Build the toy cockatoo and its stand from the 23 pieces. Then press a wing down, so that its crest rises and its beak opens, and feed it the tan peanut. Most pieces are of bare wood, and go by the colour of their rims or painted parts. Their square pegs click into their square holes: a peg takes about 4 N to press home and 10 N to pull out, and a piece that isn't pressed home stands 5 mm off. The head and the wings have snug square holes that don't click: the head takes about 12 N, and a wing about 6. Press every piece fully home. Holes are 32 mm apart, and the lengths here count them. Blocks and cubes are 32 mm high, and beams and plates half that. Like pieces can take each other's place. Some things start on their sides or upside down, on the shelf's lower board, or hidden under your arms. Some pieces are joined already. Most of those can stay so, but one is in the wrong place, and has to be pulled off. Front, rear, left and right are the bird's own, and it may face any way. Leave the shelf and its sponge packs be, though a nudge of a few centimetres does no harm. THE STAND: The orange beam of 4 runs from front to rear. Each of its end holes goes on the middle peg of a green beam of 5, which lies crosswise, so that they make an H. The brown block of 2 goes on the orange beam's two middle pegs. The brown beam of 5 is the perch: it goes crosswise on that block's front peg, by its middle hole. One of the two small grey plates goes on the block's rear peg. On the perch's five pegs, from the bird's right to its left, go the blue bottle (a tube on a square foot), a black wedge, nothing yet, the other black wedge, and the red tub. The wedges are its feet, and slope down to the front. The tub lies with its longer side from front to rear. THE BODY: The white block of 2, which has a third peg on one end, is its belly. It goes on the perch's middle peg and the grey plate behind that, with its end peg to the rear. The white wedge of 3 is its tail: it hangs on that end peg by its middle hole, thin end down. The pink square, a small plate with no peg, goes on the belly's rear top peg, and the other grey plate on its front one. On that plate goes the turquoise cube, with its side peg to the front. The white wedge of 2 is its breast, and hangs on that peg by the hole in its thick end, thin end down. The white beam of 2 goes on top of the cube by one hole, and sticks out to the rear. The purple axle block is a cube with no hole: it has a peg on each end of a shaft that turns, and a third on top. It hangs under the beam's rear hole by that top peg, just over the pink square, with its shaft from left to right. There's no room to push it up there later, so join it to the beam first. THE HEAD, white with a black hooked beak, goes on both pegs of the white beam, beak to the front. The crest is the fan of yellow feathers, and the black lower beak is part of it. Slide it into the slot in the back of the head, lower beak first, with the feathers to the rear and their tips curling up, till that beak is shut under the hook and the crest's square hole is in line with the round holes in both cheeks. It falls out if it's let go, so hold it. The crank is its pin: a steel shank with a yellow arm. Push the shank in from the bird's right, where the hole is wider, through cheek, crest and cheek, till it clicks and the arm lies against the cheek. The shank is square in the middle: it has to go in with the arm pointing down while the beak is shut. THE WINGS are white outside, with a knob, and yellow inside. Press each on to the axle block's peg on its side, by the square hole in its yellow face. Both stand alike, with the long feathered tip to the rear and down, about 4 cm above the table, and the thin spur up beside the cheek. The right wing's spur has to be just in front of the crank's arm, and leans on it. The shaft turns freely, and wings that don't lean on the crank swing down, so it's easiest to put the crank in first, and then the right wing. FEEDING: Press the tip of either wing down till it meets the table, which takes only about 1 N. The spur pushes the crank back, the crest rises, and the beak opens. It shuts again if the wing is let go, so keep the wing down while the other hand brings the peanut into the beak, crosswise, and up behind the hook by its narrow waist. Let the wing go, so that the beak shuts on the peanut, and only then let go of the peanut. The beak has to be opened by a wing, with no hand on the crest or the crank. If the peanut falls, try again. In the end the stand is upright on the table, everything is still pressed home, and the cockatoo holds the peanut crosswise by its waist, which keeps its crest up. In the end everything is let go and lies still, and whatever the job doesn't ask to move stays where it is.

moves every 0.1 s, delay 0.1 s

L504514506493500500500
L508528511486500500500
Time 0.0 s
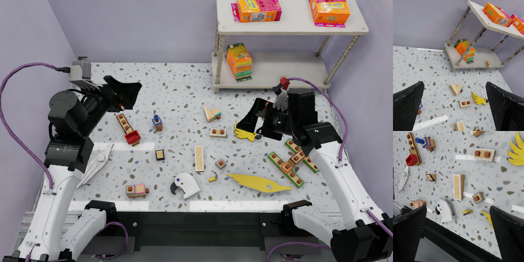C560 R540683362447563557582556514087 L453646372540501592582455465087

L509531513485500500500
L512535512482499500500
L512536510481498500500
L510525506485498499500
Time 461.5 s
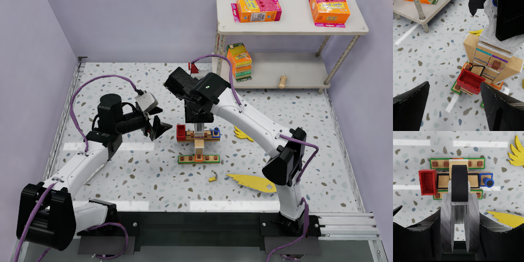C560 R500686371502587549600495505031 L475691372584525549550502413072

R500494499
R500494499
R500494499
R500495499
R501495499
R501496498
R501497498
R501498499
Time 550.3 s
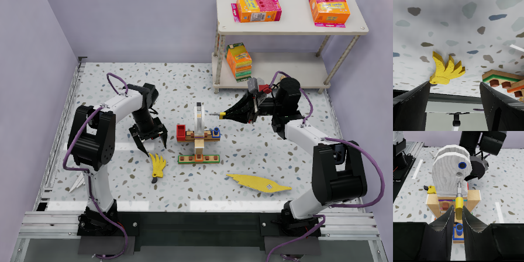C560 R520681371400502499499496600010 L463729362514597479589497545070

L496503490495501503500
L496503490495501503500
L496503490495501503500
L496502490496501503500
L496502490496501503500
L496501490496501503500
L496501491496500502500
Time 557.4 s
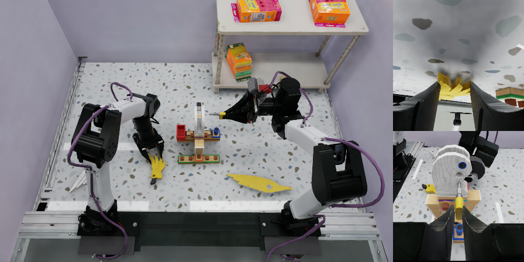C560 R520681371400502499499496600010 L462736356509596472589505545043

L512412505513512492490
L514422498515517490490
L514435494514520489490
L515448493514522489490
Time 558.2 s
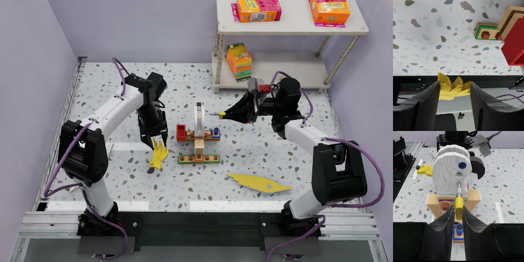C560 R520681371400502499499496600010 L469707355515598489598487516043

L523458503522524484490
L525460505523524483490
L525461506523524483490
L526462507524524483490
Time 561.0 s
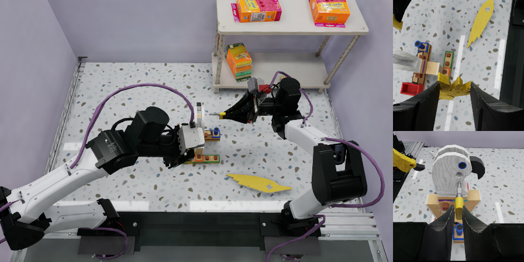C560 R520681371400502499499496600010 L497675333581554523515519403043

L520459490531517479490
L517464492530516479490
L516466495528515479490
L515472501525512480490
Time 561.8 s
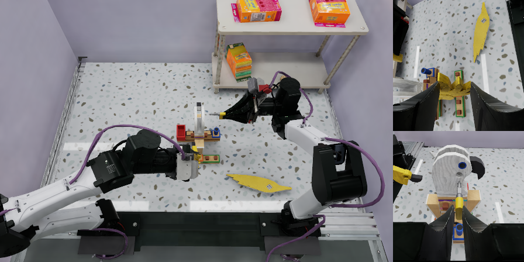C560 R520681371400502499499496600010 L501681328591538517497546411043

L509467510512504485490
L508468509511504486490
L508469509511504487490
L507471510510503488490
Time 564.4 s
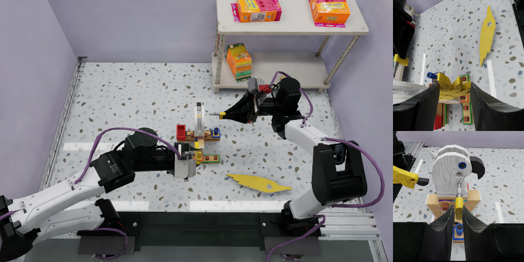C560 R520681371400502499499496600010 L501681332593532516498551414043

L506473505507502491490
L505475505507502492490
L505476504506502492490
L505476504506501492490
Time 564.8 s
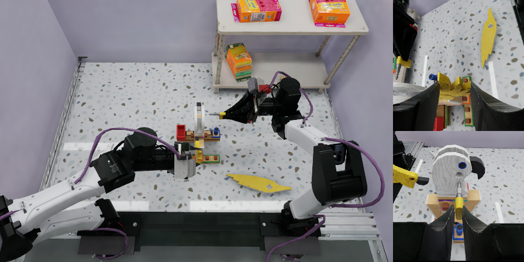C560 R520681371400502499499496600010 L502681332594531516498552415043

L505476504506501492490
L505476504506501492490
L505477504506501492490
L505476504506501492490
L505476504506501492490
L505477504506501492490
L505477504506501492490
L504477505506502492490
L503478505506503491490
L503478507506503491490
L504479507506503491490
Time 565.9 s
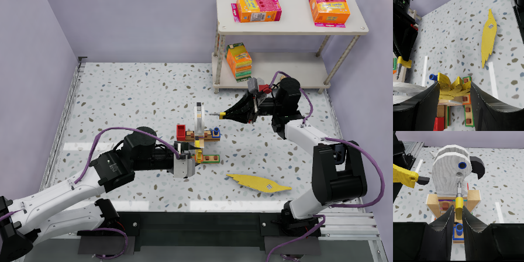C560 R520681371400502499499496600010 L501680332594530516498552414043

L504479506506503492490
L505481506506503493490
L505482505506502493490
L505481504506502493490
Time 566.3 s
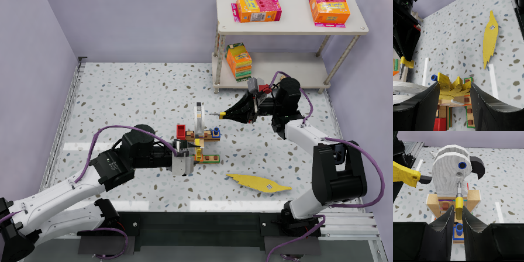C560 R520681371400502499499496600010 L501680333595529515498552414043

L505480504507502493490
L504480503506502493490
L504480503506502493490
L504481503506502493490
L504481504506501493490
L504481504506501493490
L504481504506501493490
L504481504506501494490
L504481504506501494490
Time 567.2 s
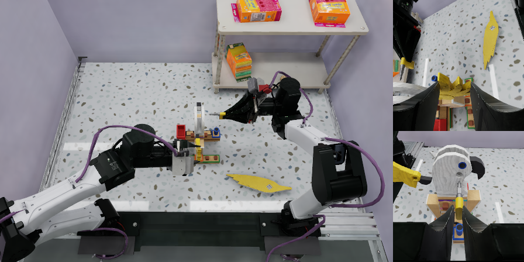C560 R520681371400502499499496600010 L502680334595528515498552415043

L503483503505501494490
L503483503505501494490
L503483503505501494490
L503484503505501495490
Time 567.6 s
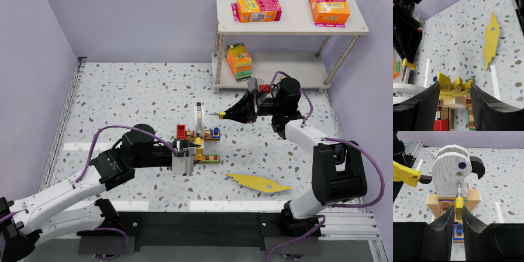C560 R520681371400502499499496600010 L502679334595527515498553415043

L503485503505501495490
L503485503504501495490
L503485503504501495490
L503485503504501495490
L503485503504501495490
L503485503504501495490
L503485503504501495490
L502486503504501495490
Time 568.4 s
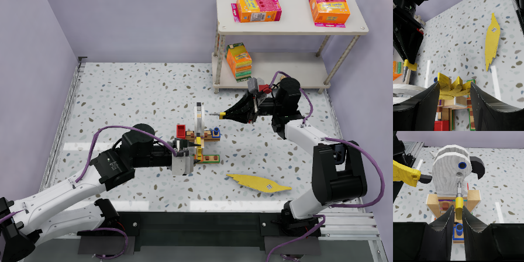C560 R520681371400502499499496600010 L502678334595526515498554416043

L502488502503501496490
L501491501502501498490
L501494500
L501495500
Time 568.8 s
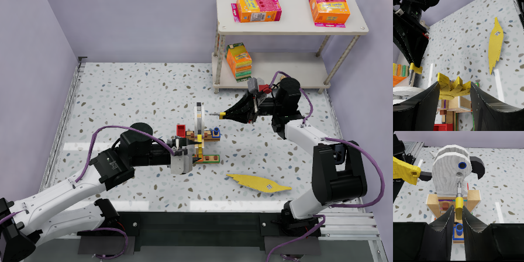C560 R520681371400502499499496600010 L502676335596523515499555417043

L501495500
L500495500
R498500500 L500495507502501499490
R496500500501500500490 L500495513
R496500500 L501495514
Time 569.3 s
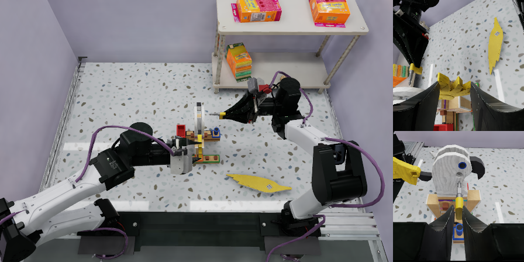C560 R520681370400502499499496600010 L502677335596523515499556417043

R497500500 L502493513502502499490
R498500501 L502489510503502498490
L502486509503502498490
L502484509503501497490
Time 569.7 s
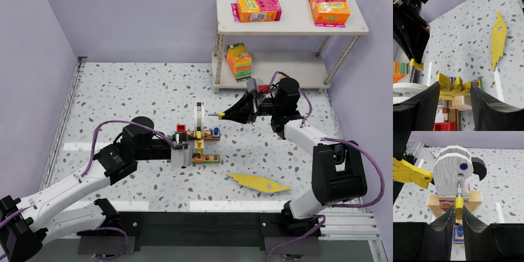C560 R520681370400502498498496600010 L502679340596525514498555416043

L502484509503501497490
L502485508503501498490
L502486509503501498490
L502486510503500498490
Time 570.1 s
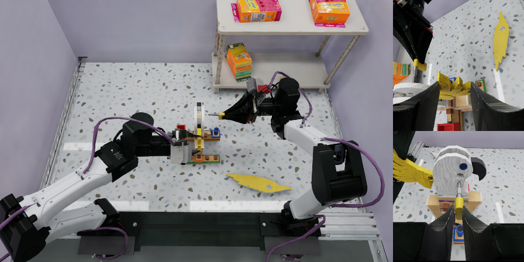C560 R520681370400502498498496600010 L502678342596524513498555417043

L502487507502501498490
L502488504502501498490
L502487502502501498490
L502487501503500498490
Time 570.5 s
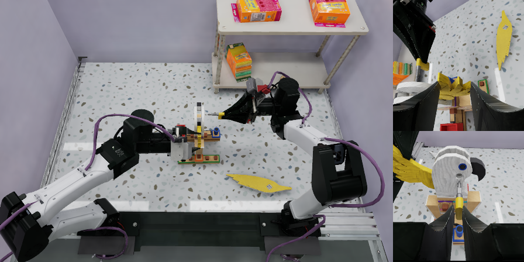C560 R519681370400502499499496600010 L502679344596524513498555417043

L502487501503500498490
L502487501503500498490
L502487501
L501488501
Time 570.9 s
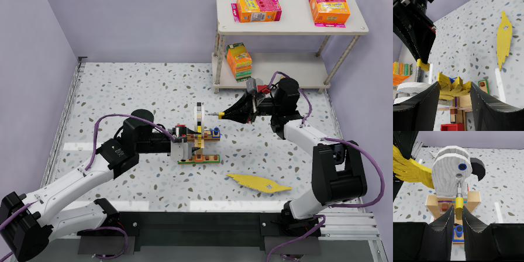C560 R519681370400502499499495600010 L502678344596524513498556417043

L501488501
L501488501
L501488501
L501488501
L501489500
L501490500
L501494500
L500496500
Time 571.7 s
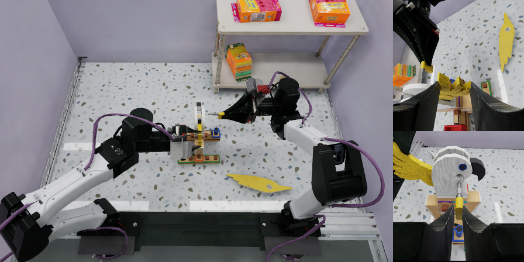C560 R519681370400502499499495600010 L502676344596523514498557418043

L500496500
L500496499
L500496499
L500496500
L500496500
L500496499
L500496499
L500496499
L500496499
R499501500 L501495504500499500490
R499500500500499500490 L501496508500498500490
R498500500 L501496512
L501501514
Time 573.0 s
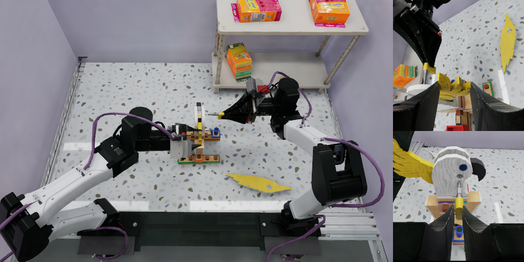C560 R519681370400502499498495600010 L502675345597522514499558418043

R498500501 L501504515
R498500501 L500504515
R498499501 L500503513
R498499502 L500502512
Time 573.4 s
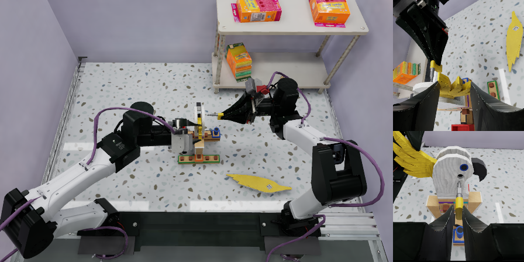C560 R519681370400502498498496600010 L502675349596522516500557418043

R498499502 L501502508
R498499502 L501503508
R498499503 L501503508
R499498503 L501503507
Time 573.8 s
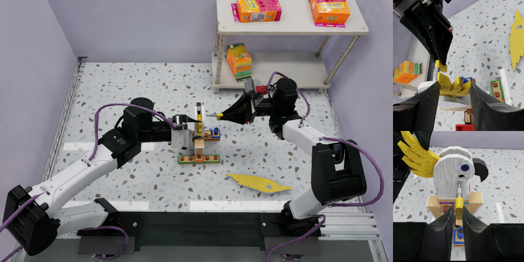C560 R518681370400502497497496600010 L502674352596522516500557418043

R499498503 L501503506
R498498503 L501502505
R498498503 L500501505
R497498503 L500501506
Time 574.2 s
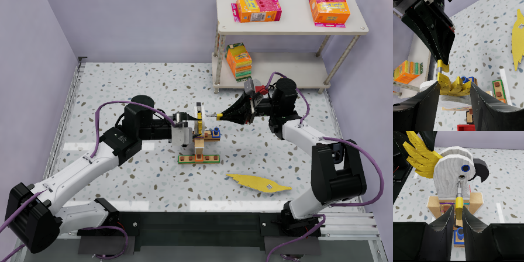C560 R518681370400502497497496600010 L502674353596522516500557418043

R498498504 L500501505
R499498504 L501501504
R500498504 L501501503
R500498504 L501501502
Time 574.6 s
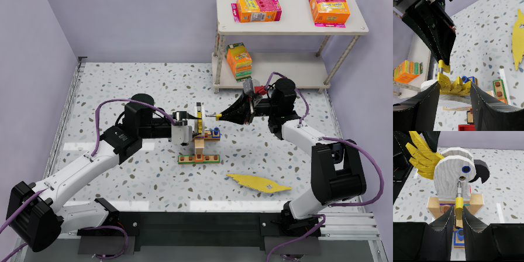C560 R517681369400502497497495600010 L502675354596522515500557418043

R500498504 L500501502
R500498504 L500501502
R500498504 L500501502
R500498503 L501501502
R500499502 L501501502
L501501502
L501501502
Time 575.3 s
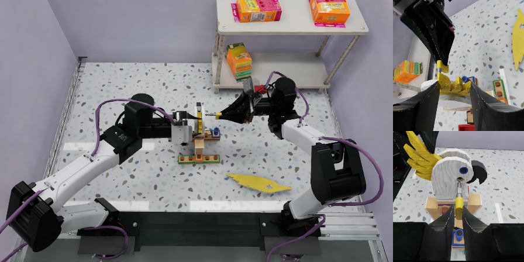C560 R517681370400502498498495600010 L502675354596522515500557418043

L500501502
hold
hold
hold
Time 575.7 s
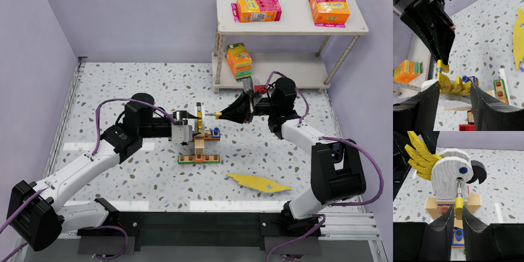C560 R517681370400502498498495600010 L502675355596523515500557418043

hold
R498500500
R496500500
R494500500
R492500499
R492500500
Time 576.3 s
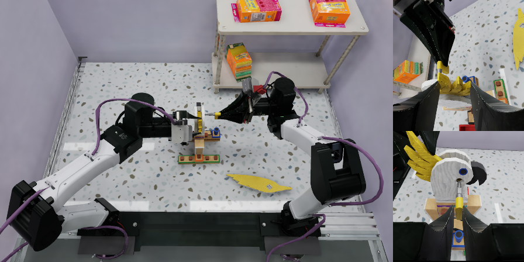C560 R516681370400502498498494600010 L502675355596523515500557418043

R492500500
R493500500
R493499500
R494499500
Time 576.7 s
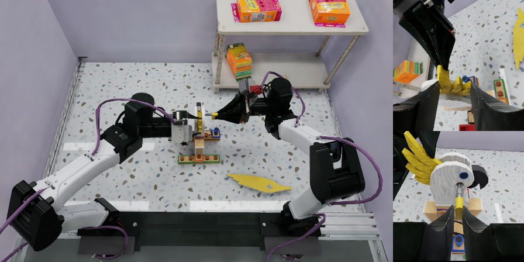C560 R514681370400502498497494600010 L502675355596523515500557418043

R493499500
R493500500
R493500500
R495500499
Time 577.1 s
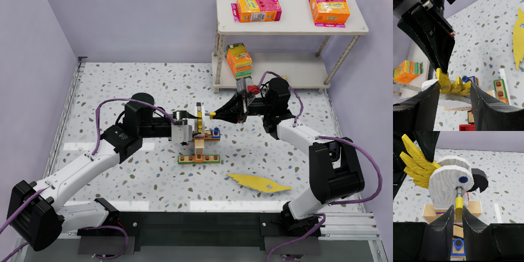C560 R512680370400502498498494600010 L502675355596523515500557418043

R497500499
hold
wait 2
R498500499
R497500499
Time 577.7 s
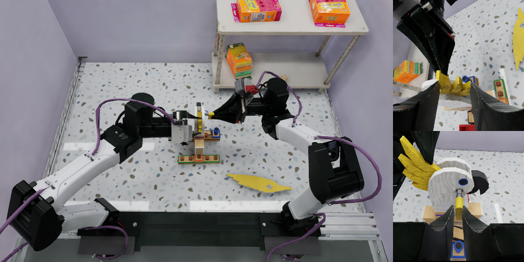C560 R511681370400502498498495600010 L502675355596523515500557418043

R496500499
R496500499
R496500499
R496500499500500501490
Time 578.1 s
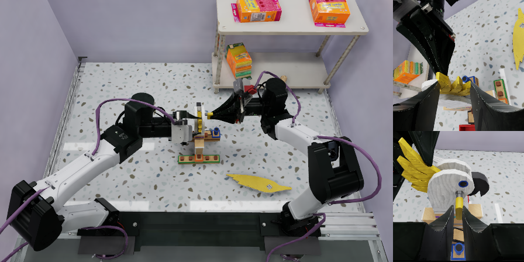C560 R510680370400502498498495600010 L502675355596523515500557418043

R496500499
R497500499
R497501499
R498500499
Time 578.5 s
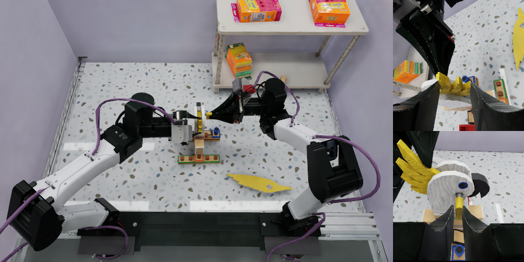C560 R509680370400501498498496600010 L502675355596523515500557418043

R498501499
R498500499
R498500499
R498500499
R498500499
R498500499
R498500499
hold
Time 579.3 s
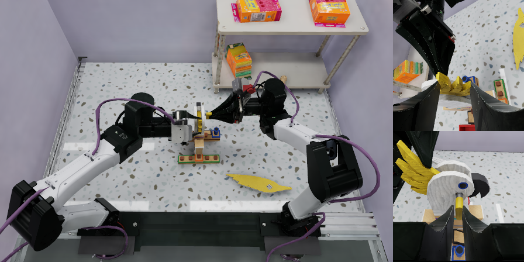C560 R509681370400501498498496600010 L502675355596523515500557418043

hold
hold
hold
hold
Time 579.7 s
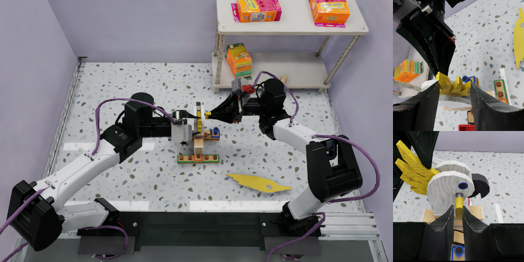C560 R509681371400501499499495600010 L502675355596523516500557418043

hold
hold
L500500500500500501540
L500500500500500501540
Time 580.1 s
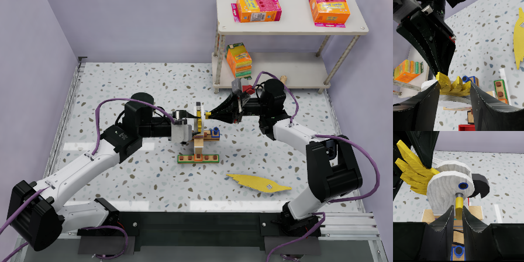C560 R509681371400501499499495600010 L502675355596523516500557418043

L500500500500500501538
L500502500
L499503499
L499504499
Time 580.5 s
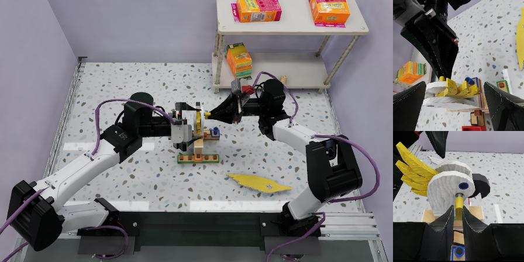C560 R508681370400501499499495600010 L502674356596521516500559419082

L499506499497500502500
L499506498497499502500
L499506498497499501500
L486503496497499501500
L474499494497499502500
L467482493494498503500
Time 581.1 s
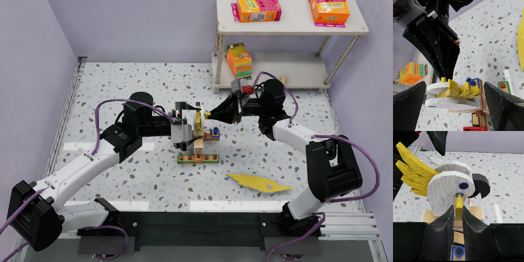C560 R508681370400501499499495600010 L502673356597520516501560420082

L466467491491497504500
L478462492485494505500
L487469493478490507500
L493490495471486509500
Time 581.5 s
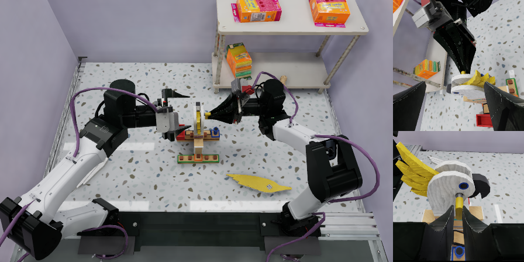C560 R508681370400501499499495600010 L494657357596518521505561421082

L496508501466482511500
L499522504464479512500
L498525504465477512500
L496522504467475511500
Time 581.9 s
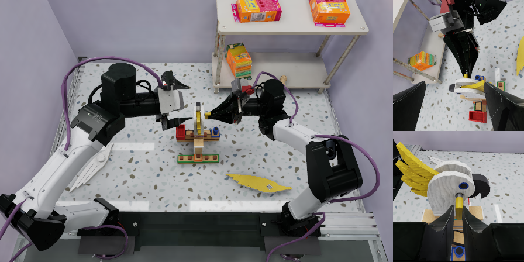C560 R508681370400501499499495600010 L495649357593526527513545412082

L495518504470473510500
L495518504471472510500
L495519504472471510500
L494520503474470510500
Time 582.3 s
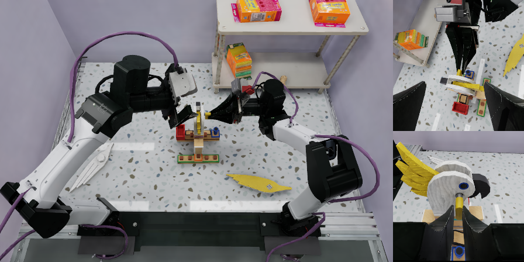C560 R508681370400501499499495600010 L498648358585537537529526408082

L492521503475470510500
L491520501477469509500
L490519502479468509500
L490518501481467508500
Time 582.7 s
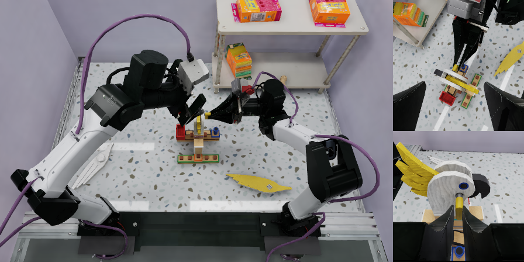C560 R508681370400501499499495600010 L500648360574549547548512413082

L489518500483466508500
L488517500485465508500
L487516500487464507500
L486515501489464507500
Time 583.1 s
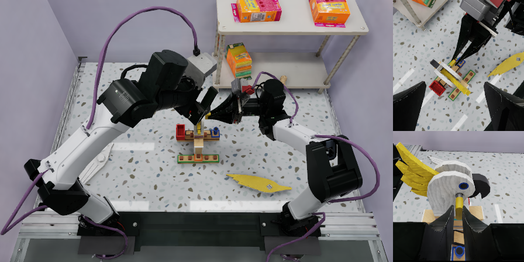C560 R508681370400501499499495600010 L503648359559557557568503427082

L484515501491464507500
L484514501494463506500
L483514500497463506500
L483514500500463505500
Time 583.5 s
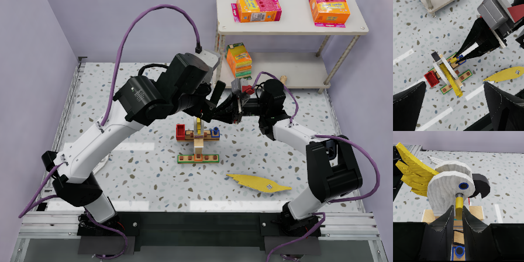C560 R508681370400501499499495600010 L505649360542561567585499447082

L483513500503463505500
L483516502507464504500
L483517503510465503500
L482526505511468503500
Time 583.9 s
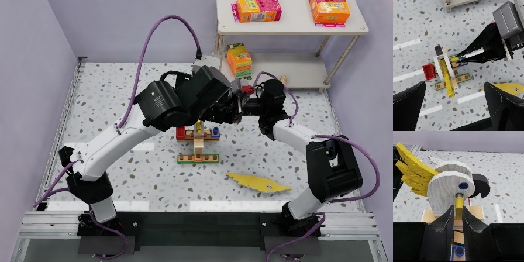C560 R508681370400501499499495600010 L507651359523560577596498472082

L482535508512471504500
L483531508509478505500
L485523509509484503500
L487512509509489500500
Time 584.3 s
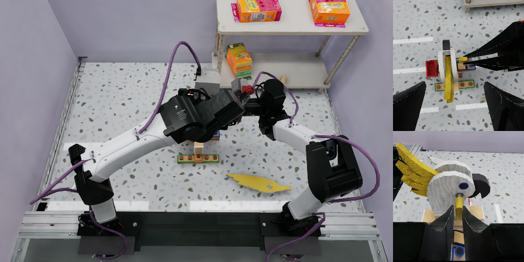C560 R508681370400501499499495600010 L506662359506556582600501492082

L486515508508491502500
L485508505507493502500
L484502505507493501500
L483500505506494501500
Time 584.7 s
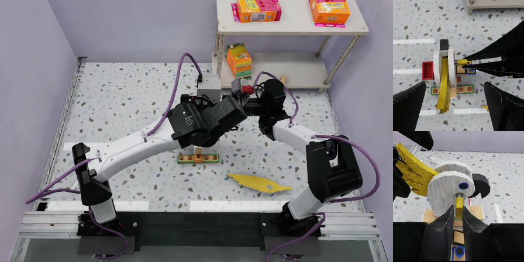C560 R508681370400501499499495600010 L507668361503554584600500496082

L481502504506494502500
L480503504505494504500
L481504504505494504500
L481504505504494505500
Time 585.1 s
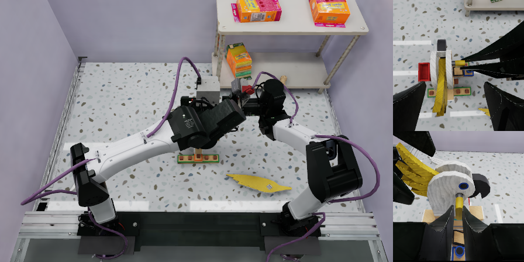C560 R508681370400501499499495600010 L508670362504553585600498496082

L480503504504495505500
L479501503504495505500
L478501503504495505500
L478499503504495505500
